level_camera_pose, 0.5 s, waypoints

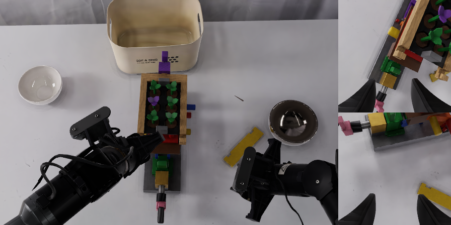R 149 811 257, -48 83 28, 33 -13 93, 45. L -74 730 284, 15 87 48, 86 -35 36, 37. Camera 968, 0 89 45, 100 0 0
R537703314452583528533487593045 L482682321515587548586465536037

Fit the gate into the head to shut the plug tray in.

R540708318477595522501478598046 L476683315522588543570456555037
